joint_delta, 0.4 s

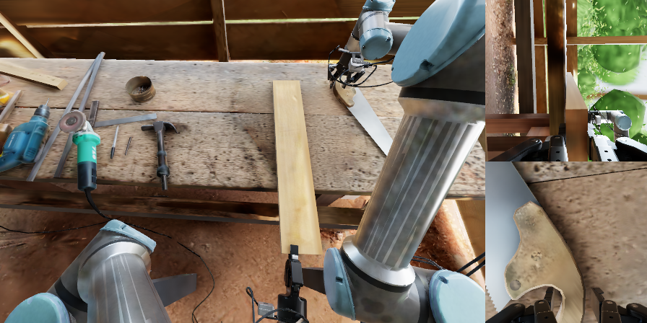R joints 75 -46 76 -120 -90 -1, 743 -428 20, 0 1 -100, 24 97 1, 46. L joints -34 -44 112 -68 -24 -90, 116 -138 10, 98 -18 0, 0 0 100, 24. Camera 90 -5 652, 45 0 -89, -5 -100 -3

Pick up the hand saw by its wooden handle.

R500502502497500500460 L500500500500500500476
